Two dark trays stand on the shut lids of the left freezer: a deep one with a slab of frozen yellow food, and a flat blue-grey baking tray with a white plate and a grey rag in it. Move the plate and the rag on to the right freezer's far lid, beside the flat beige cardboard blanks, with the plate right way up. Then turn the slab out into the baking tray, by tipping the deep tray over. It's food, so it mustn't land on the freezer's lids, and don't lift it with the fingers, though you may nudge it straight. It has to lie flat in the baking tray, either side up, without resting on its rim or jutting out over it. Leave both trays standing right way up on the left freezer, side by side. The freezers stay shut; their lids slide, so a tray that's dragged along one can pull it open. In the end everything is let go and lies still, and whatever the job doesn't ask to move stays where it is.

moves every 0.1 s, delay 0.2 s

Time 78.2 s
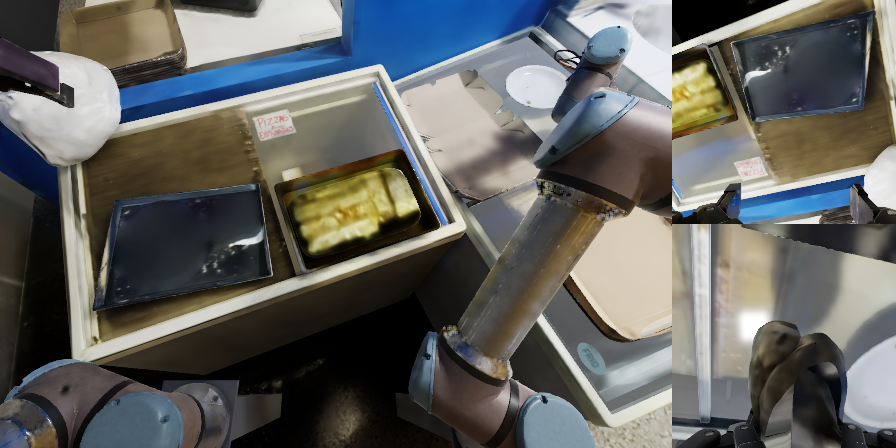C561 R688661433554577534447500585050 L410566325501588548400501500088

R508516502
R508516502
R508516502
R509516503
R507512502
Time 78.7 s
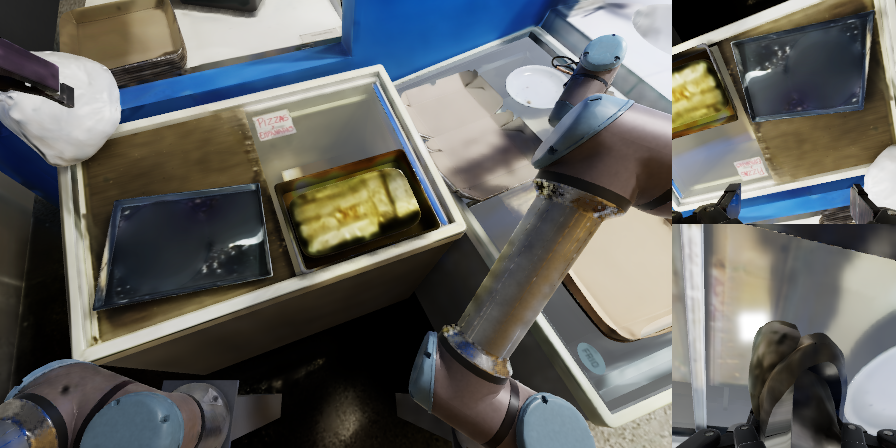C561 R690666434554577534447500585050 L410566325501588548400501500088

R507512502
R506511502
R505510502
R505510501
R504510501
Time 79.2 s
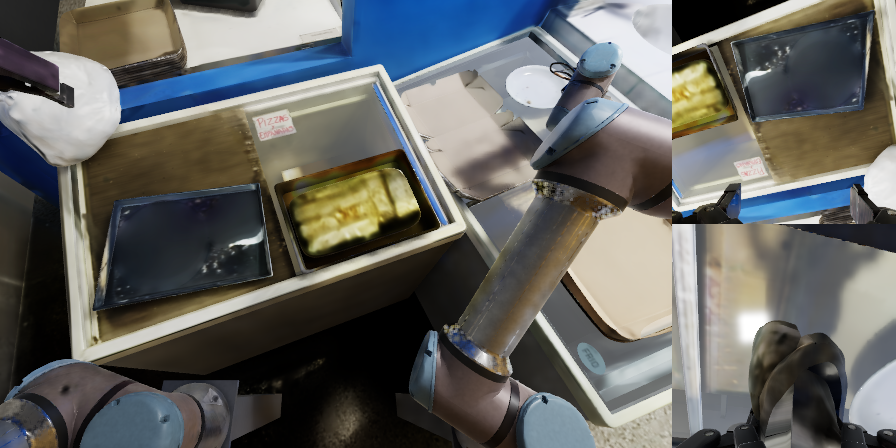C561 R691670434554577534447500585050 L410566325501588548400501500088

R504510501
R503508501
R502507500
R502506500
R502506500
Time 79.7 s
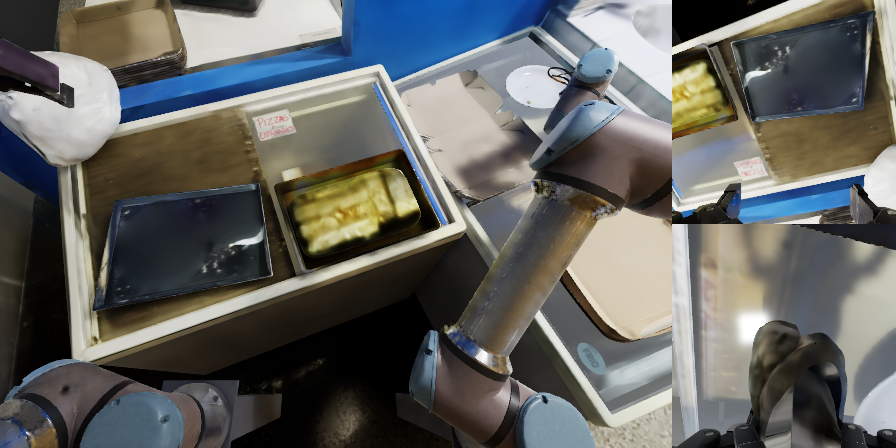C561 R692673435554577534447500585050 L410566325501588548400501500088

R502507500
R501507500
R501507500
R501506500
R501505499
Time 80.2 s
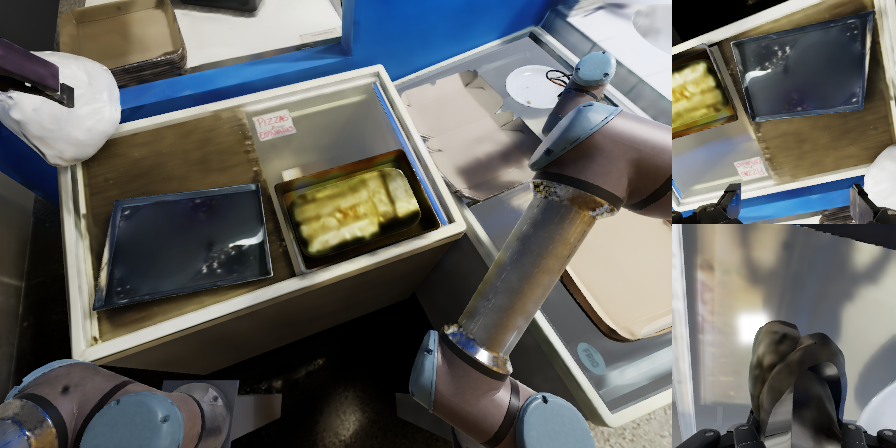C561 R692675435554577534447500585050 L410566325501588548400501500088

R501505499
R501504499
R501504500
R501504500
R501504500
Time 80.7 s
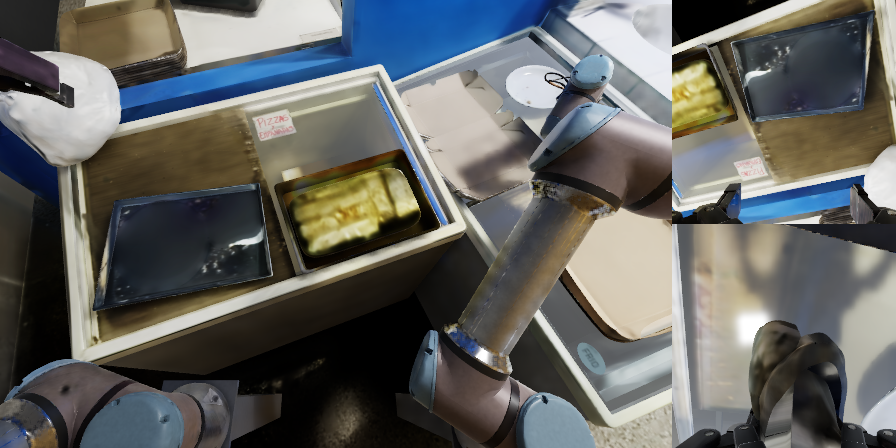C561 R692677435554577534447500585050 L410566325501588548400501500088

R501503500
R501503500
R501503500
R501503500
R501503500
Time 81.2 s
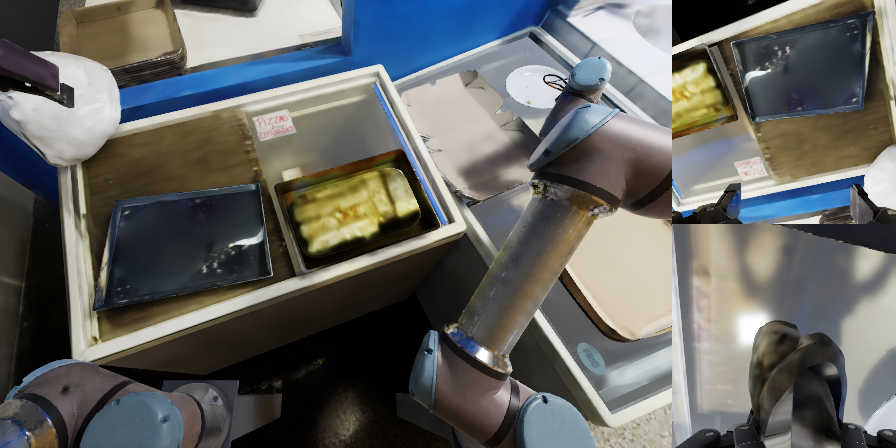C561 R692678435554577534447500585050 L410566325501588548400501500088

R501503500
R501502500
hold
R501500499500500500538
R501500499500500500538
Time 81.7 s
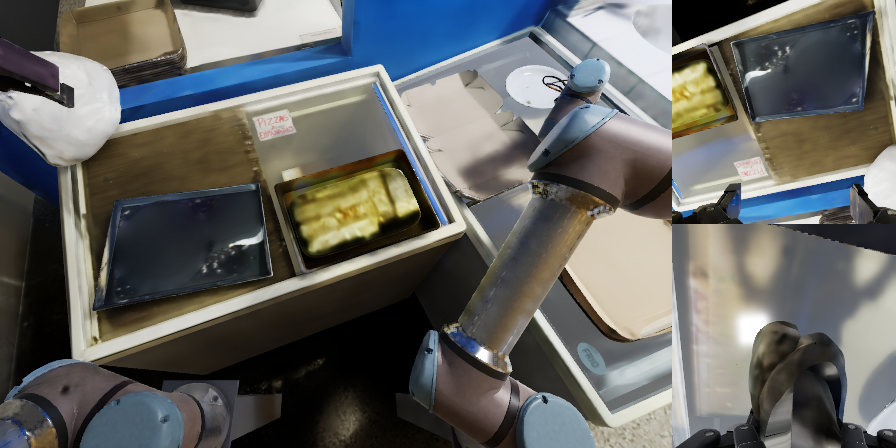C561 R692679435555577534447500585050 L410566325501588548400501500088

R501499499500500500538
R500499499500500500538
R500499500500500500538
R500499500500500500523
R500498500500500500509
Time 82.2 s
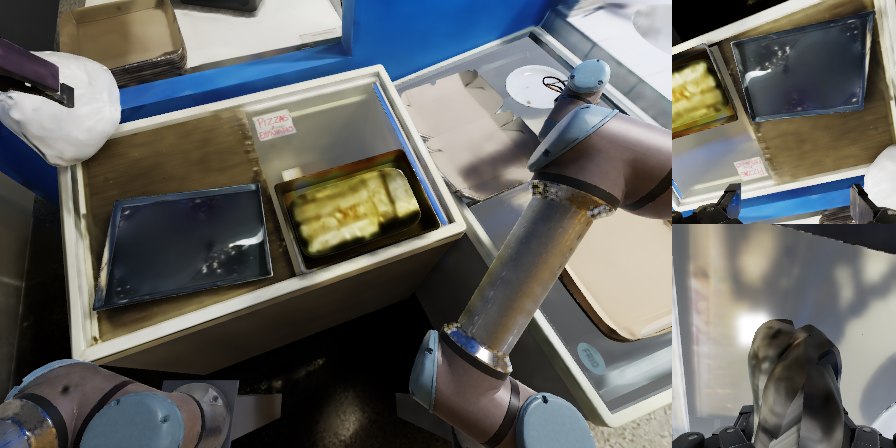C561 R692680435554577534447500585084 L410566325501588548400501500088

hold
hold
hold
hold
hold
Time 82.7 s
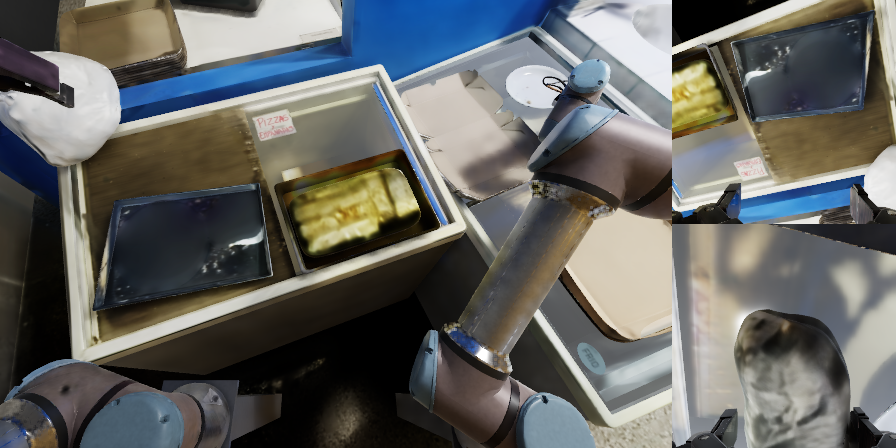C561 R692679434554577534447500585088 L410566325501588548400501500088

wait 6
R499499500
R498498499
R496494498
R493491496
R490487495
R487485494
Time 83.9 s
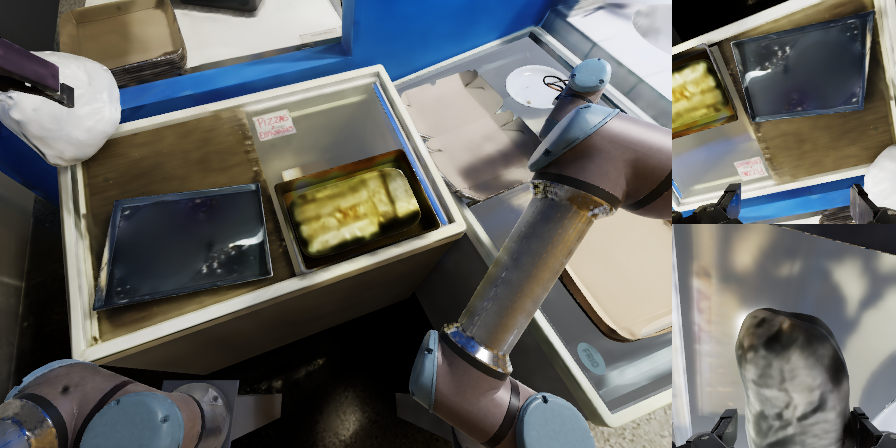C561 R692678434554577534447500585088 L410566325501588548400501500088

R488486494
R488486494
R488485493
R489487494
R488486494
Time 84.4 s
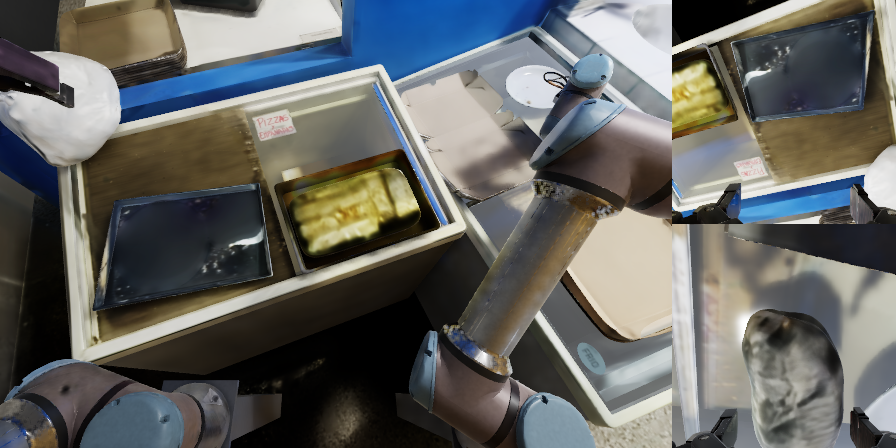C561 R689674432554577534447500585088 L410566325501588548400501500088

R488485493
R489487494
R488486494
R487485494
R489487495
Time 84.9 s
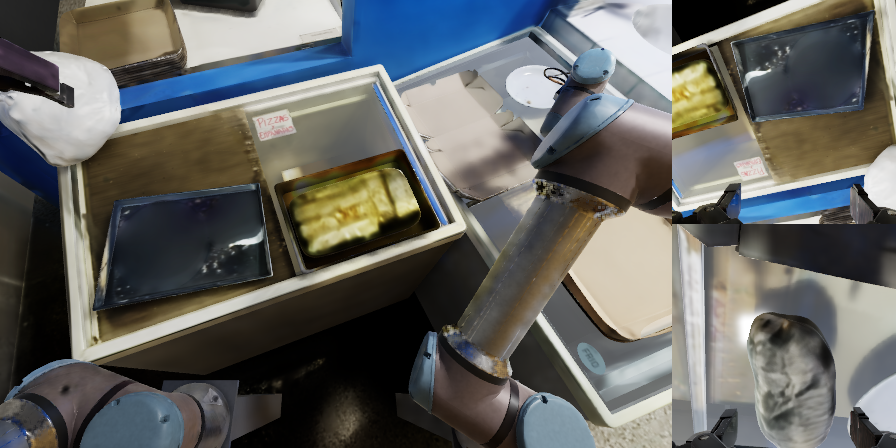C561 R686670430554577534447500585088 L410566325501588548400501500088

R488486494
R488485494
R489487495
R488485495
R487484496
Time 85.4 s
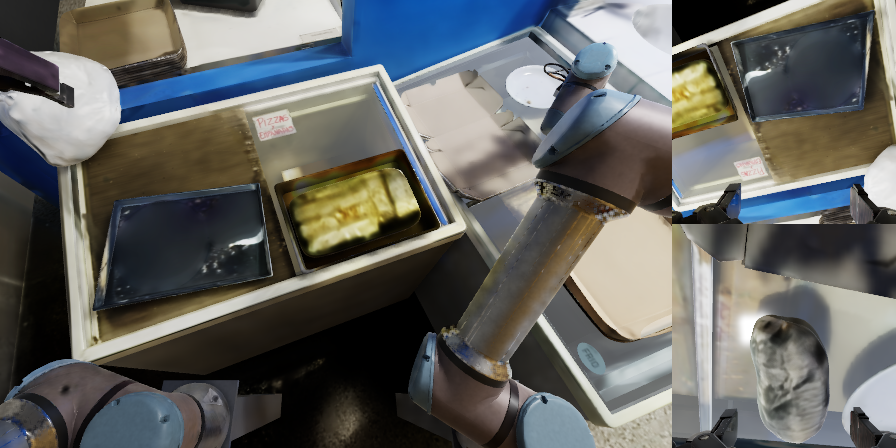C561 R683665429554577534447500585088 L410566325501588548400501500088

R489486496
R488485496
R487485496
R489487497
R489487497
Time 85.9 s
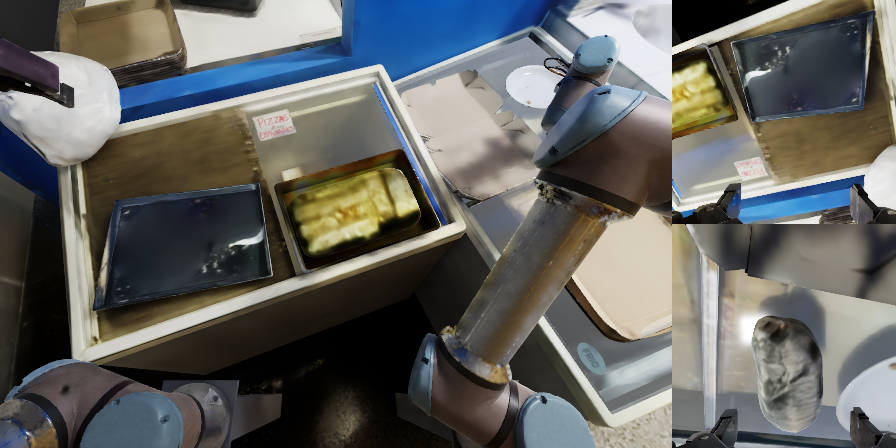C561 R680661427554577534447500585088 L410566325501588548400501500088

R489487497
R490488497
R491490497
R493493498
R495496499
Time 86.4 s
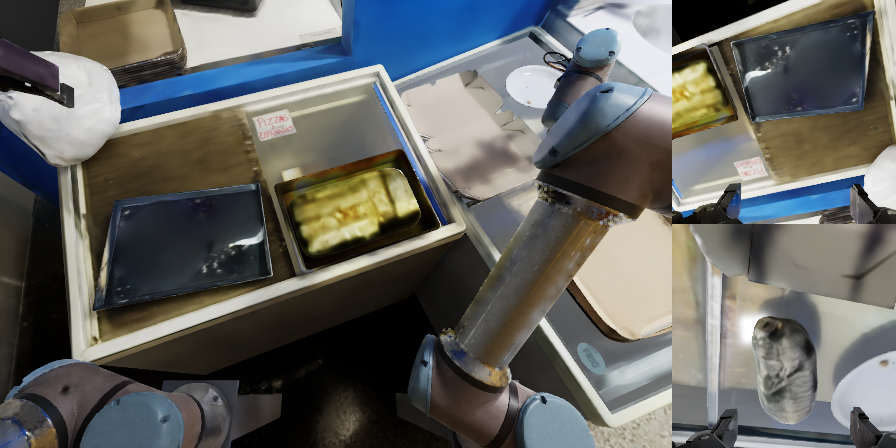C561 R677657427554577534447500585088 L410566325501588548400501500088

R497498499
R498499499
hold
hold
hold
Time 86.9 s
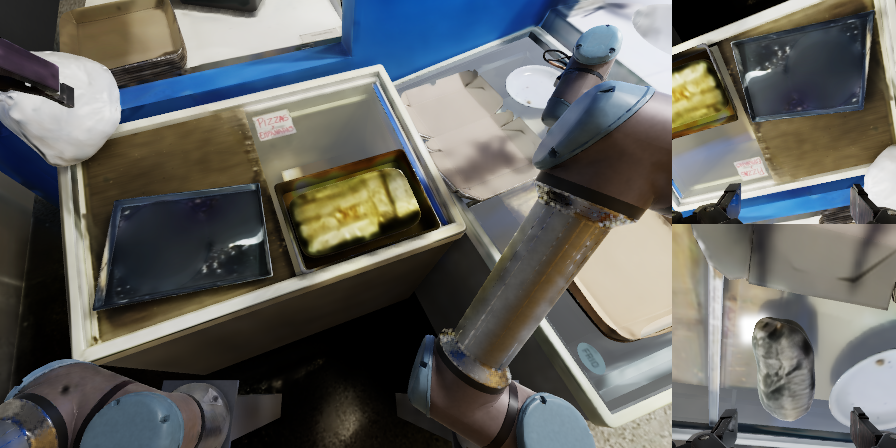C561 R676656426554577534447500585088 L410566325501588548400501500088

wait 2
L501500501
L504501505500498498500
L508503511499496497500
L514506519498493494500
L520509527497491492500
L526513534497488490500
L532517542496485487500
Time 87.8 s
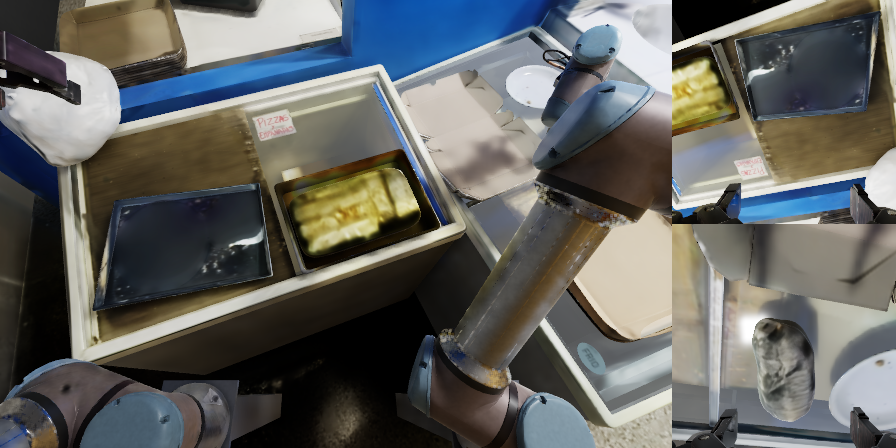C561 R676656426554577534447500585088 L412567328502588547400504496088

L538521548495482485500
L544526553494479484500
L549531558492477482500
L554536561491474481500
L559542564490472480500
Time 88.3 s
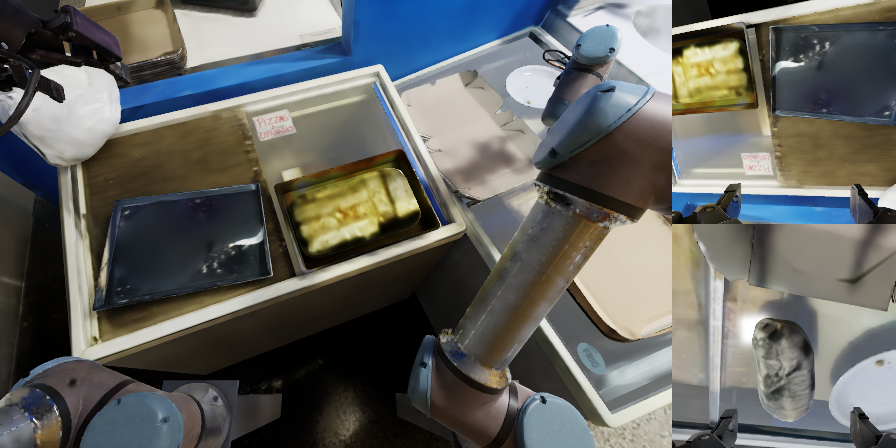C561 R676655426554577534447500585088 L424574343508590543405520476088

L563547565489471480500
L566553566488469480500
L569559565487468480500
L572565563486466480500
L573571561484465480500
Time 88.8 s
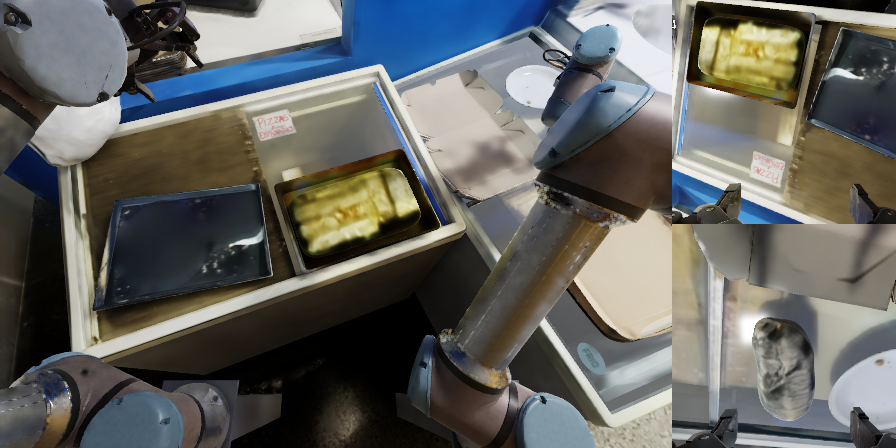C561 R676655426554577534447500585088 L443588363515592536423533446088

L574576557483465481500
L574580553482464481500
L574584549482464482500
L573587544481464484500
L571589539481465485500
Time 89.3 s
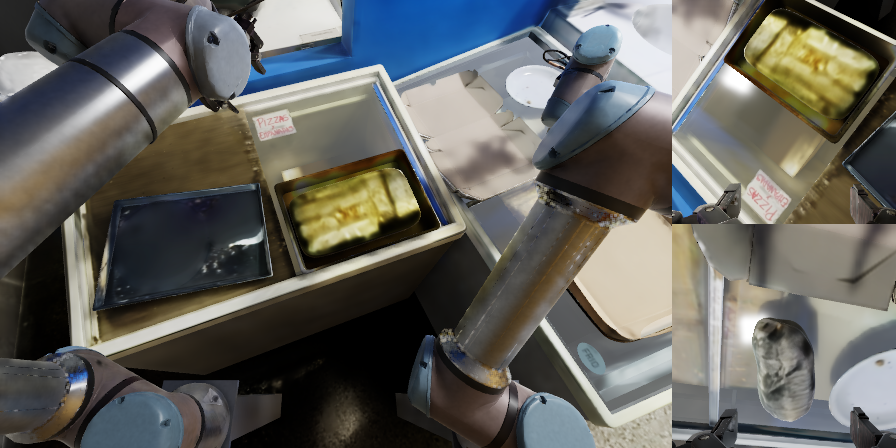C561 R676656426554577534447500585088 L463609379521594527452534419088

L569589533481466486500
L565589528481467487500
L562588523481468489500
L558586518481469490500
L553583514482471491500
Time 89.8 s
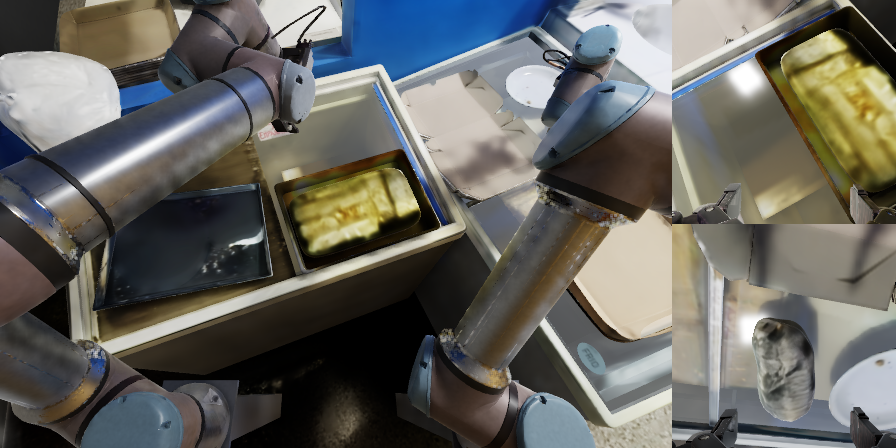C561 R676656426554577534447500585088 L483635389528595517489521403088

L548578510483473492500
L543573507484475494500
L538566504486478495500
L533558502487481496500
L527549500489484497500
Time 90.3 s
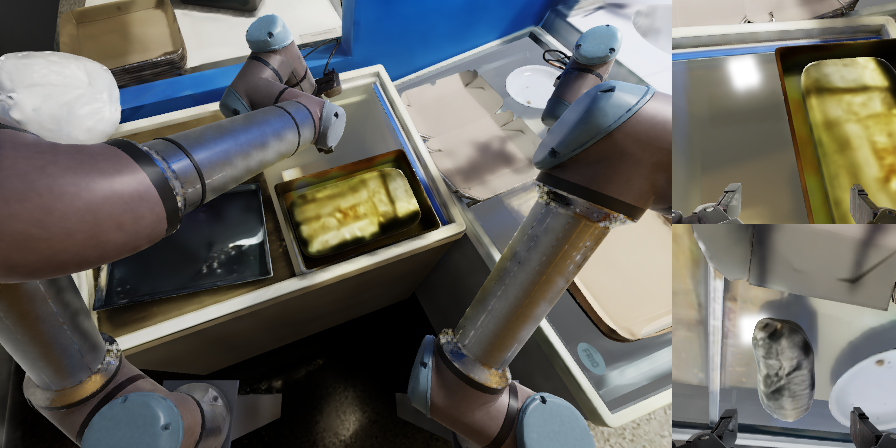C561 R676656426554577534447500585088 L498659393532594509518503402088

L521539500492487497500
L515528499494491498500
L510518500496494499500
L506510500498497499500
L503505500
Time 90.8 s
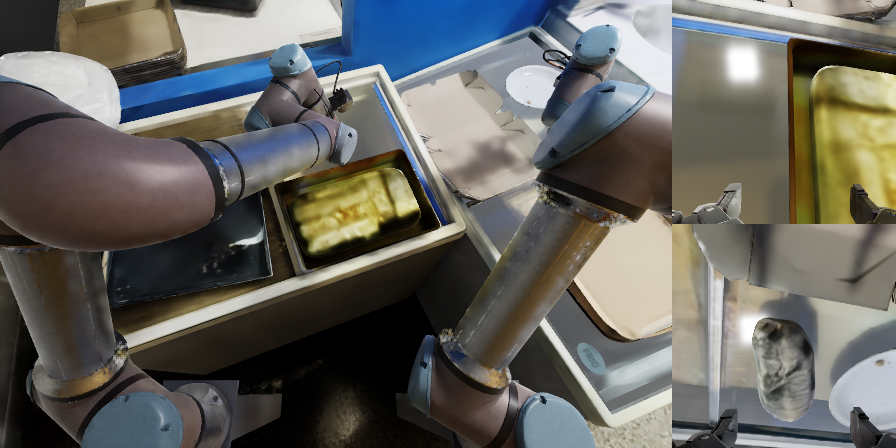C561 R676656426554577534447500585088 L505671393534594505532493406088

L502502500
hold
hold
hold
hold
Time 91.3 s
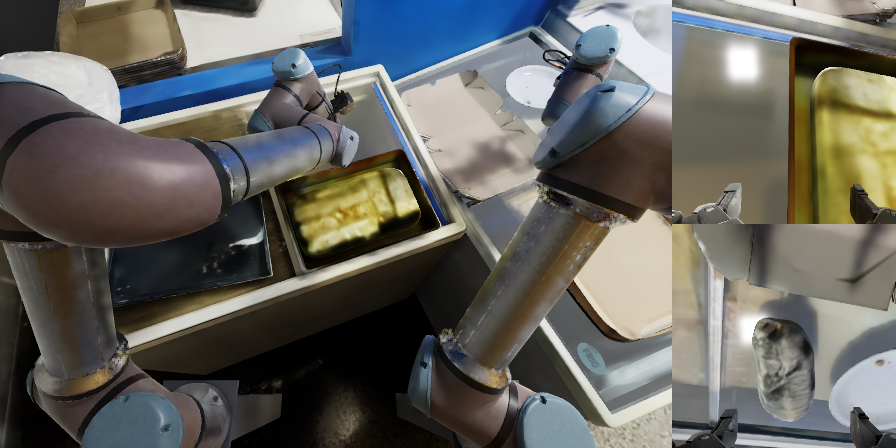C561 R676656426554577534447500585088 L506672393534594504533492406088

hold
L500502500500500500460
L500503500500500500460
L499506500500500500460
L499509499
L499511499500500500460
L499512499500500500469
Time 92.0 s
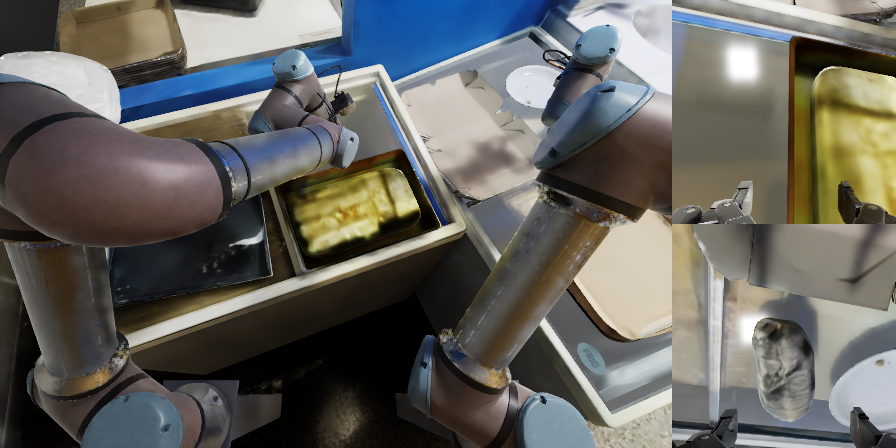C561 R676656426554577534447500585088 L506673393534594504533492406056

L499513499500500500477
L499513499500500500478
L499514499500500500492
L499515499
L500515499
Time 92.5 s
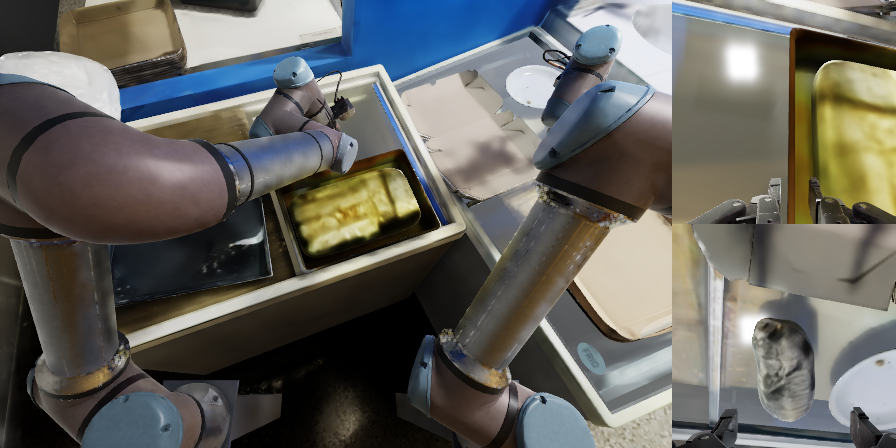C561 R676656426554577534447500585088 L505678393534594504533492406025

L500515499
L500512500
L500512499
L500511500
L500511499
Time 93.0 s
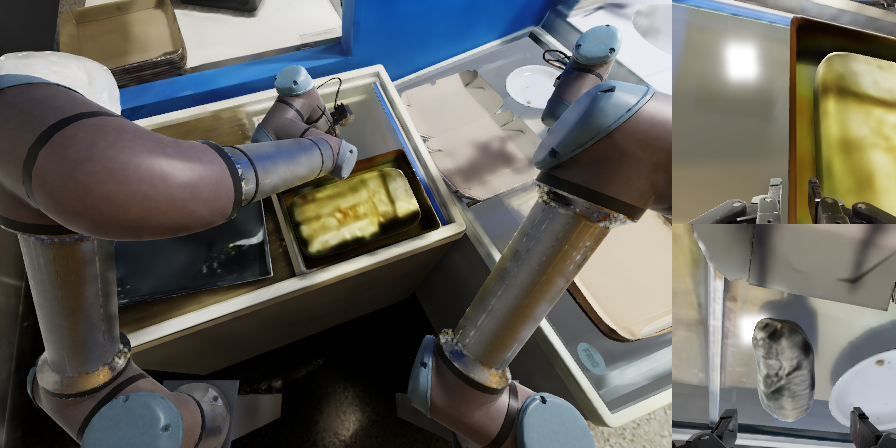C561 R676656426554577534447500585088 L505681392534594504533492406025

L500510499
L500510499
L500509500
L500508500
L500506500
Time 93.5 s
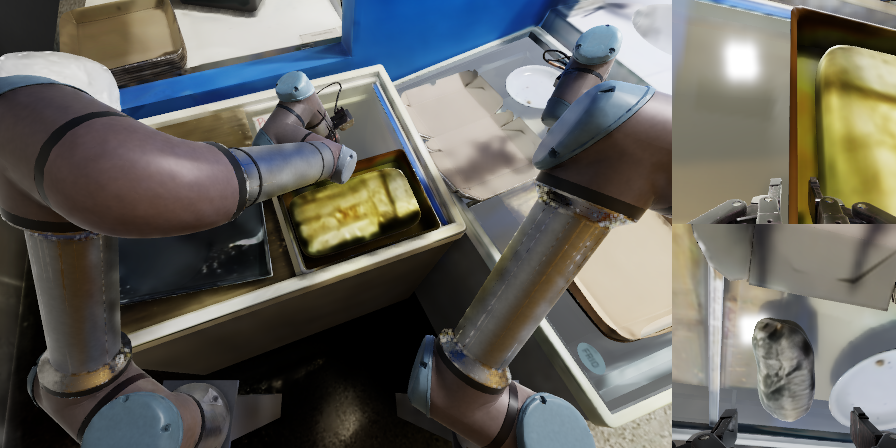C561 R676656426554577534447500585088 L505685392534594504533492406025

L500506500
L500505500
L500505500
L500505500
L500505500
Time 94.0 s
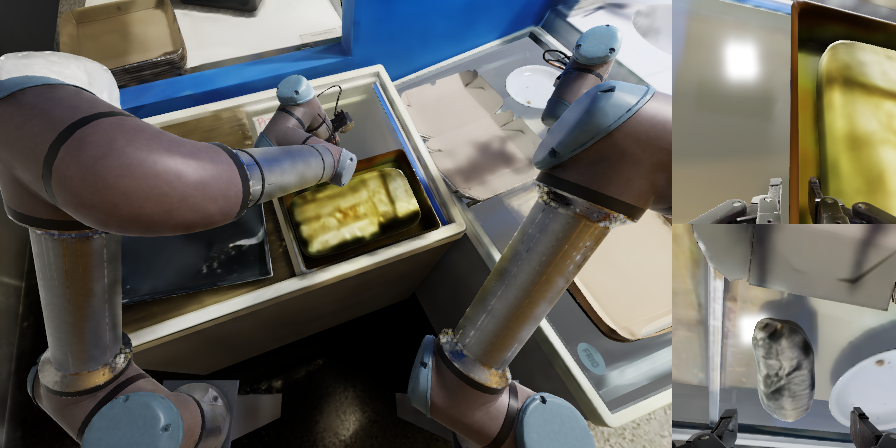C561 R676656426554577534447500585088 L505687392534594504533492406025

L500504500
L500504500
L500503500
L500503500
L500503500
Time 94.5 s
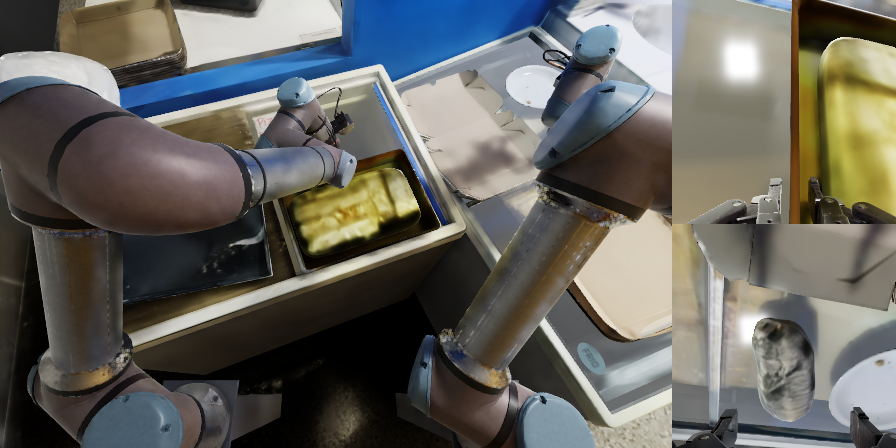C561 R676656426554577534447500585088 L505688392534594504533492406025

L500504500
L500504500
L500503500
hold
hold
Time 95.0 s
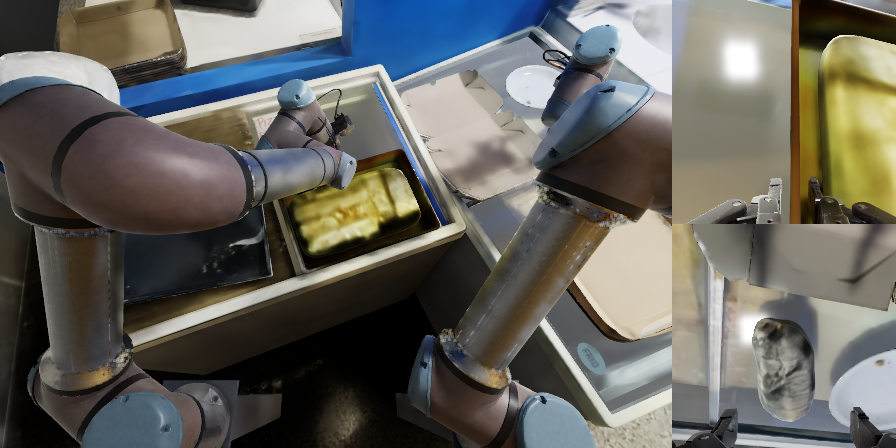C561 R676656426554577534447500585088 L505689392534594504533492406025

hold
L499500500500500500491
L499499500500500500491
L499499500500500500482
L499498500500500500483
L500498500500500500484
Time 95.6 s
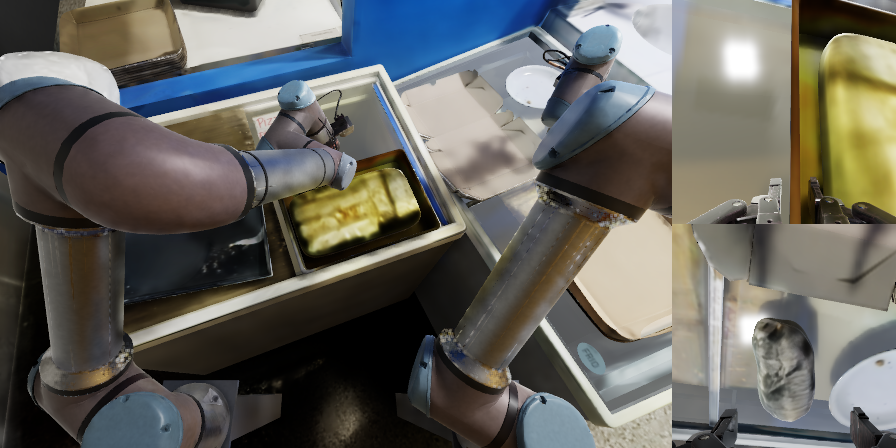C561 R676656426554577534447500585088 L505689392534594504533492406017

L500498500500500500485
L499497501500500501492
L499497501500500500493
L500497501500500500493
L500497501
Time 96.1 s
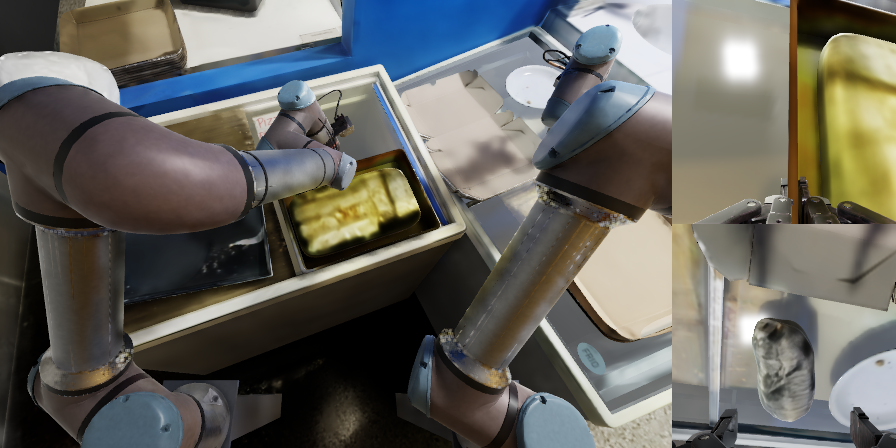C561 R676656426554577534447500585088 L505689392534594504533492406007

L501497501
L501498501
L501498501
L501498501
L501499501
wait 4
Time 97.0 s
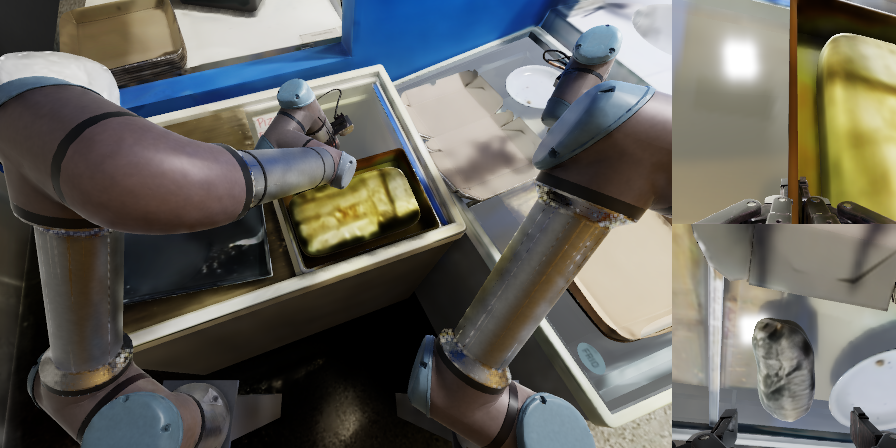C561 R676656426554577534447500585088 L505689392534594504533492406008

R497500498 L500496499502500501493
R493500496 L500492499504500502493
R489500493500498500493 L500486498507500503493
R485498491500497500493 L501482496509500504493
R483498490500497500493 L500480496510500504493
R482498489500496501488 L501478495510500504493
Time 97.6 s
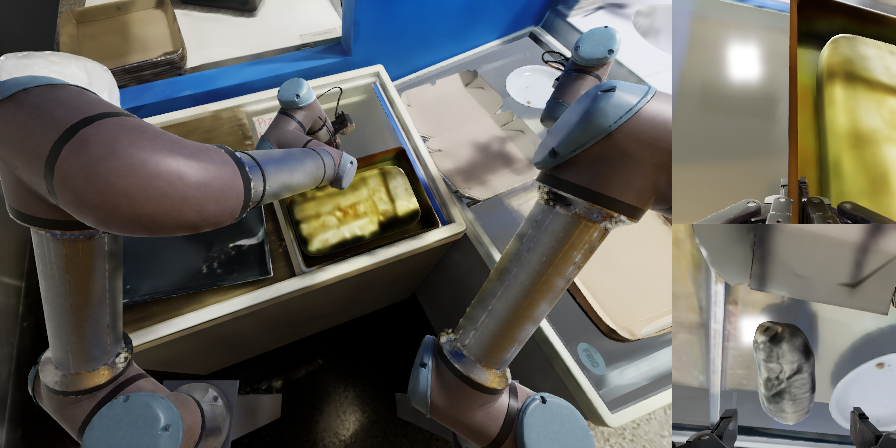C561 R674656425554577534447500585088 L506686392533594508533496406008

R481498488500496501490 L501477495510500504493
R481498488499496501494 L501477495510500504493
R485498491500497500494 L501482495508499503493
R485498491500497500492 L501483495508499503493
R485498491500497500495 L501482494508499504493
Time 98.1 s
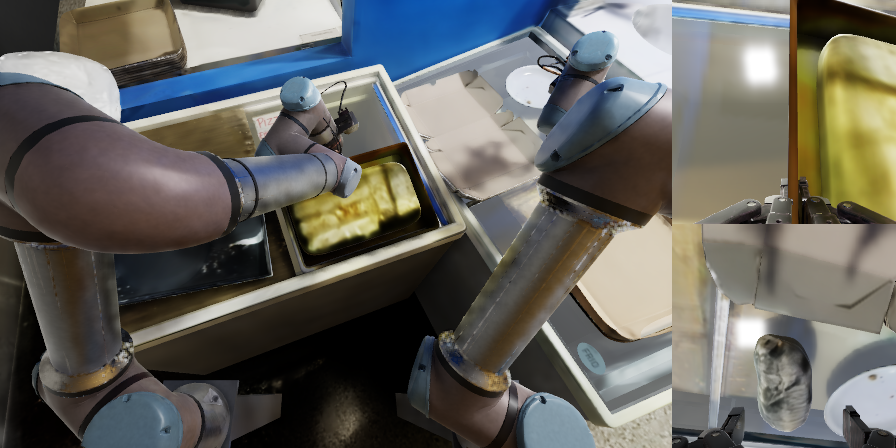C561 R669656421552578536443500582076 L506679391529594518533508406008

R483499490500497500495 L501481494509500504493
R482499489499497500490 L501479493510500504493
R481499489499496501492 L501478493510500504493
R481498488499496501495 L502478492510500504493
R481498488500496501489 L502478491511500504493
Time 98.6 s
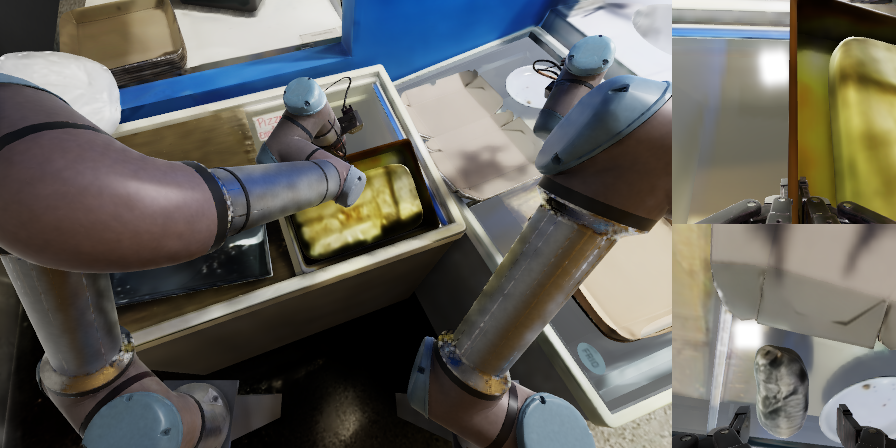C561 R665656418551578537441500581071 L507673389526593526533517407008

R481498488500496501492 L503478490511500504493
R481498488500496500495 L503478490511500504493
R481498488500496500490 L503478489511500504493
R480498488500496500492 L503478489511500504493
R480498488500496500495 L503478489511500504493
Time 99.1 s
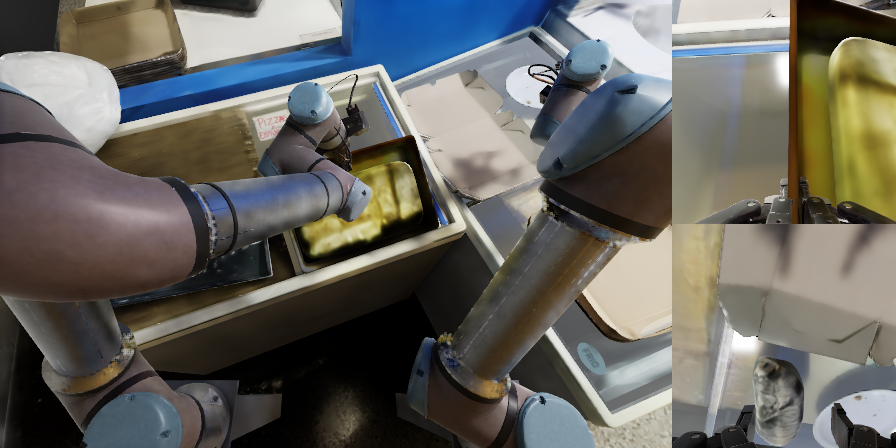C561 R659656414549578538438500579060 L508667387523590537532529410008

R480498488500496501490 L503479488511500504493
R480499488499497501492 L504479488511500504493
R481499488499497501495 L504479487511500504493
R481499488499497500489 L504480487511500504493
R481499488500496500492 L504480486511500504493
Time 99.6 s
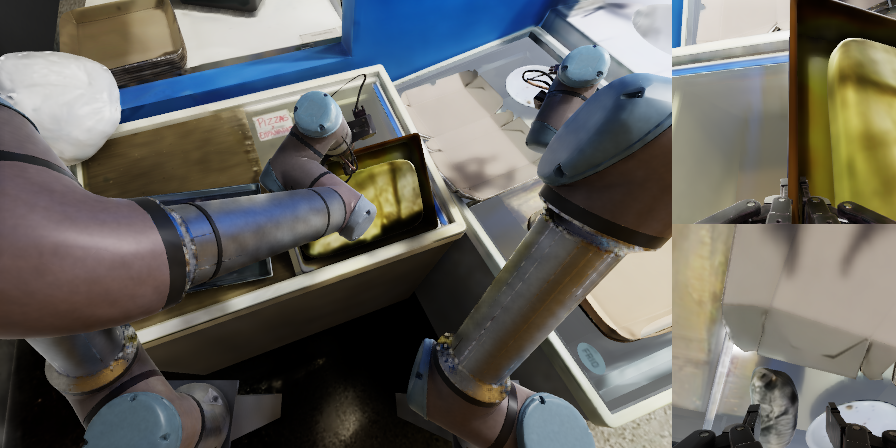C561 R653656411547579539435500576053 L509660383519586547530540413008

R481498488500496500494 L504480486511500505493
R481498488500496500489 L504480486511499505492
R481498488500496501492 L504481485511499505492
R480498488500496501495 L504481485511499504492
R480499488500496501489 L505482484511500504492
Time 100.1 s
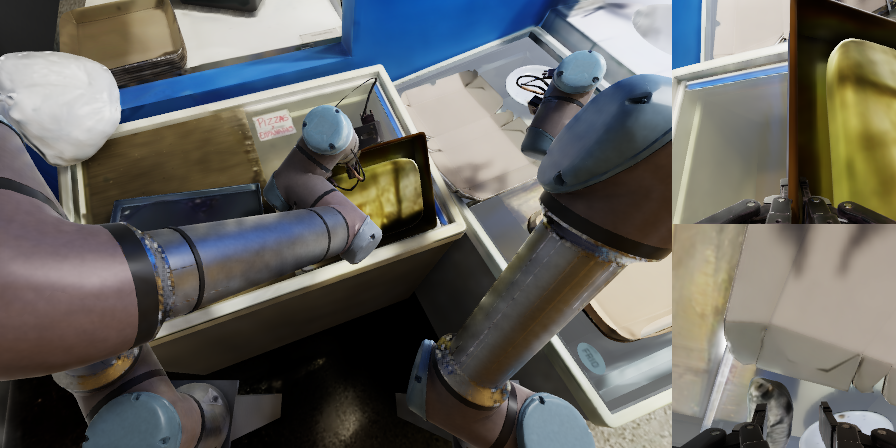C561 R648656407545579541433501574045 L510654379516581556528551419008

R480499488499496501492 L505482484512500504492
R481499488499496500495 L505482484512500504492
R481498488499496500490 L505482483512500504492
R481498488500496500492 L505483483512500504492
R481498488500496500495 L506483483512500504492
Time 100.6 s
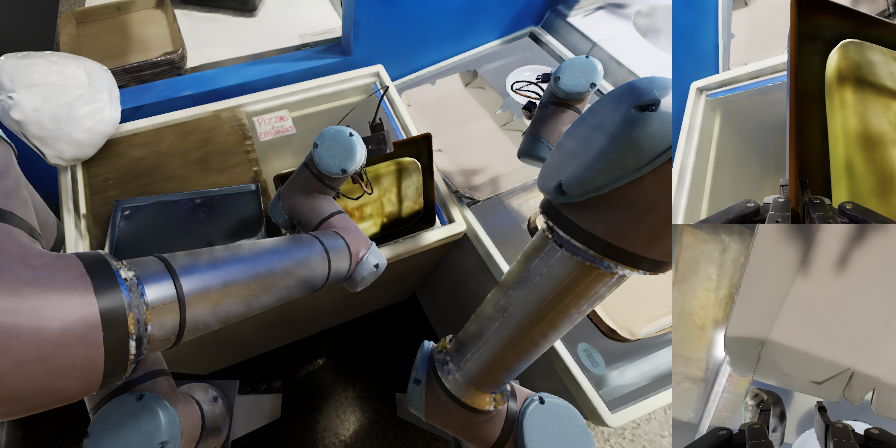C561 R642656403543580542429501571034 L512648374512574566526562426009

R480499487500496501490 L505482484510500504492
R479499487500496501492 L504481486509500503492
R480499488500496501495 L503482488508500503492
R480499487500496501489 L502481492506500502492
R480498487499496500492 L501480495504499501492
